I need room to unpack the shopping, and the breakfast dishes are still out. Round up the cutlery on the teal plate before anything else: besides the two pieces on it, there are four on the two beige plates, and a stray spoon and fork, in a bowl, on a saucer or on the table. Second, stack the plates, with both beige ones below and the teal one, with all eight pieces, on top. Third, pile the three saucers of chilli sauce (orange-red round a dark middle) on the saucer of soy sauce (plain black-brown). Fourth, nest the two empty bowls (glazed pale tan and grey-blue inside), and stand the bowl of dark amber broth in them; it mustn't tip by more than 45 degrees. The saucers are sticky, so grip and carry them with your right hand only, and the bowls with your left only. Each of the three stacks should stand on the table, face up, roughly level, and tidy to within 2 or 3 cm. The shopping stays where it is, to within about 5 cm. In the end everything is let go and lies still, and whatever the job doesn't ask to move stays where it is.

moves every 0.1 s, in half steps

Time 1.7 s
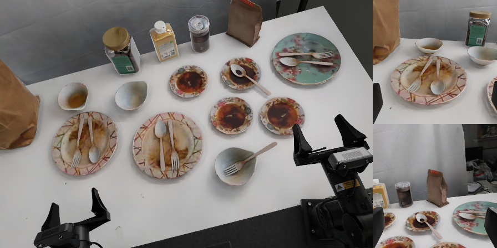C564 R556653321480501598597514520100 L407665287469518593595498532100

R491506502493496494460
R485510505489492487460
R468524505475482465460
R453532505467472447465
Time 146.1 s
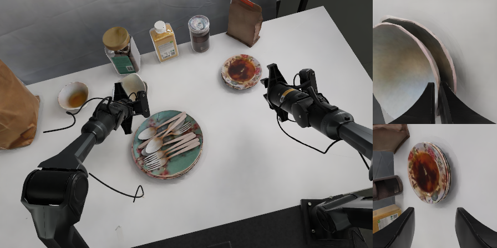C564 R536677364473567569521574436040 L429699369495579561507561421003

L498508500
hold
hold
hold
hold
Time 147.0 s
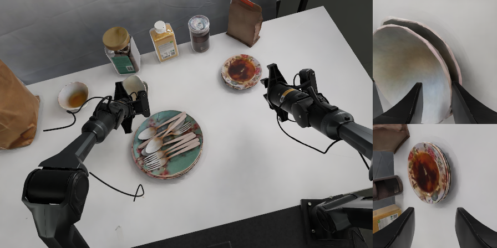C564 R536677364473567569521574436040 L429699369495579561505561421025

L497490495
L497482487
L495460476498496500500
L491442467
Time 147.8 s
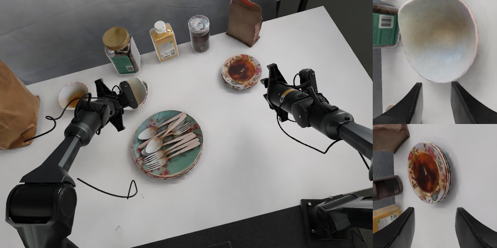C564 R536677364473567569521574436040 L420687366491579561536559428025

L412492483496400429500
L418490489499400428500
L426494493501400428500
L430502494499400426500
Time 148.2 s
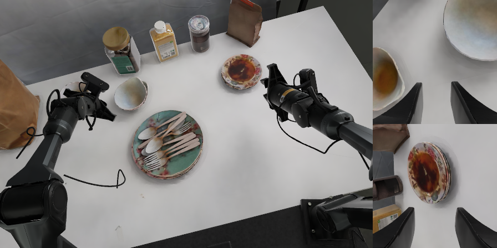C564 R536677364473567569521574436040 L405684366489582556586536465025

L432508494499400426500
L433508494500402424500
L433506494500402424500
L433506494500404424500
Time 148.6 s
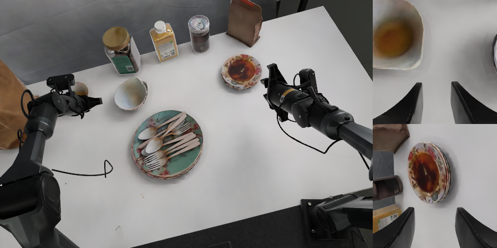C564 R536677364473567569521574436040 L391685365492585552598498518025

L433506496500404422500
L433508496502404422500
L429510497502406422500
L426512499502408422500
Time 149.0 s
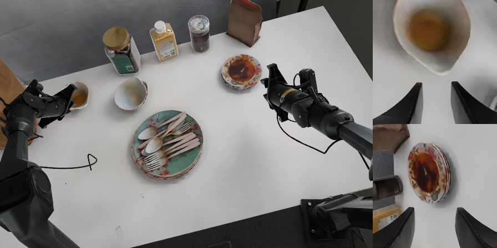C564 R536677364473567569521574436040 L378687365498586551566463565025

L428516501501418428500
L431520504501428434500
L457526506499450451500
L482530506497468462500
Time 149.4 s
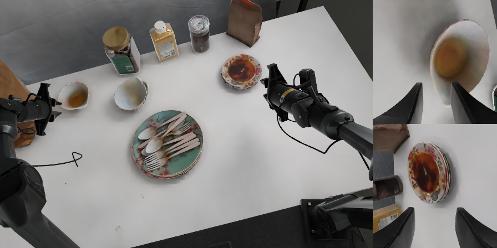C564 R536677364473567569521574436040 L366691365505585552522448583025

L501522504497484477500
L510510502497494487500
L512500501499500494500
L510496500
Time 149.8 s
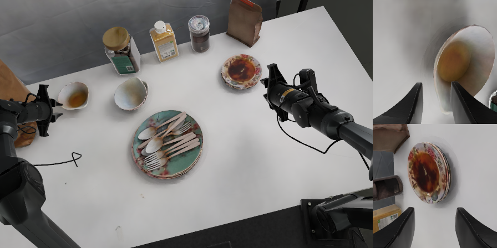C564 R536677364473567569521574436040 L365694366507585552515448584025

L511498498
L511498498
L509498498
L507498497
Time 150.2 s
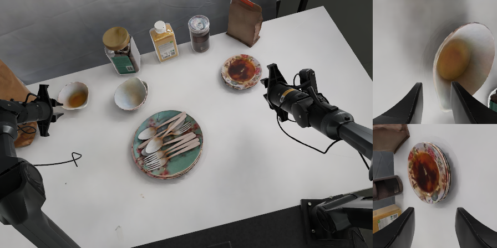C564 R536677364473567569521574436040 L366694365508585551515448584025

L504498499
hold
hold
hold
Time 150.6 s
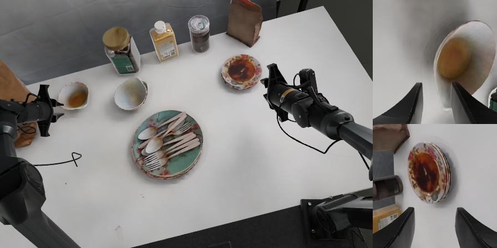C564 R536677364473567569521574436040 L367694365509585551515448584025

L499504504500500500511
L500512510500500500511
L501528523500500500506
L500546533
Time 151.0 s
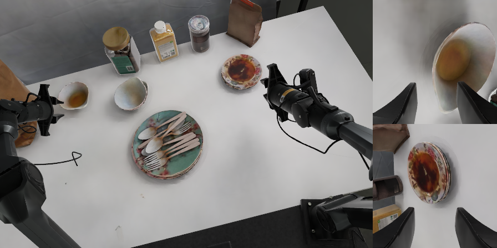C564 R536677364473567569521574436040 L366695367509585551515448584035

L505556538
L505556538
L503544532
L500532527
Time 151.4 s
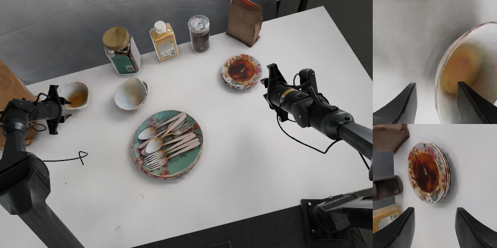C564 R536677364473567569521574436040 L368704371510586550516449585036

L498518518
L497508514
L498504510
L498504508
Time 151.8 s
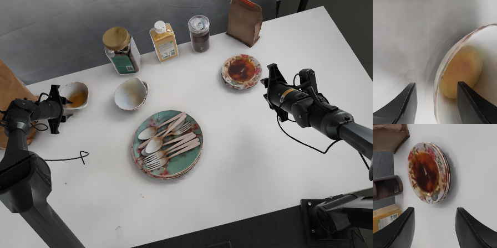C564 R536677364473567569521574436040 L368705372510586550516449584036

L498504508
L498504508
L499504506
L499504504
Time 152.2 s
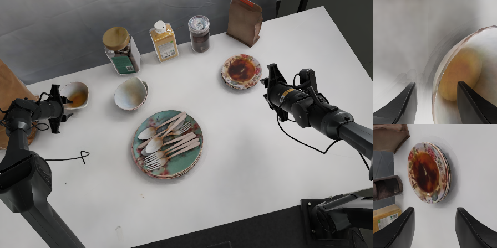C564 R536677364473567569521574436040 L368705373509586551515448584036

hold
hold
hold
hold
L500500500500500500464
